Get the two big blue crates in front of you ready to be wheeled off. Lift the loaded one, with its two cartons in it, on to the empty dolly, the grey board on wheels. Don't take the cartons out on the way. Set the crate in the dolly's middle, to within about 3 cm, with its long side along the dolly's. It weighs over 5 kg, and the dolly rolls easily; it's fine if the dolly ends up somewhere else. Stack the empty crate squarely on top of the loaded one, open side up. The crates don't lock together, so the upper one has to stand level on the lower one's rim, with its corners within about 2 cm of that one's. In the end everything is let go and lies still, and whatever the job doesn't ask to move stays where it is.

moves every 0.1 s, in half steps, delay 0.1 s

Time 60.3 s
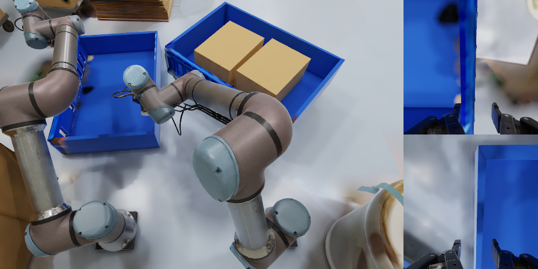C560 R442715414497592539400500494048 L324716503498595531400500493048

R494502500
hold
hold
hold
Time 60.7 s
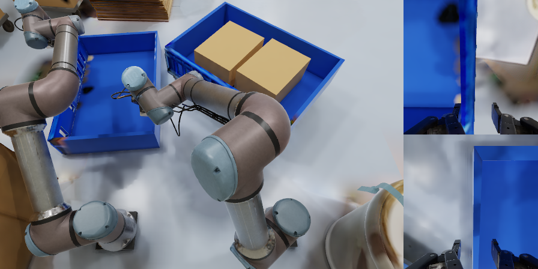C560 R441715414497592539400500494048 L324715503498595531400500493048

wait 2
R501512501 L501512501
R501524501 L501524501
R501536501 L501536501
R503546500 L501546501
R503544500 L500550500
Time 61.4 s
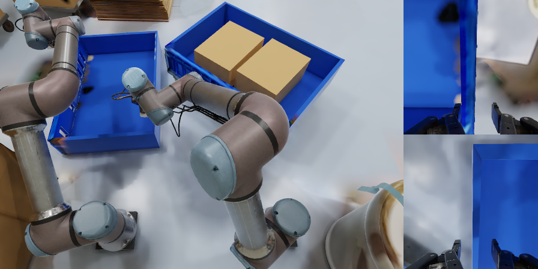C560 R441718415497592539400500494048 L324717504498595531400500493048

R503546500 L500554500
R503548500 L500556500
R503550500 L500558500
R503552500 L501560501
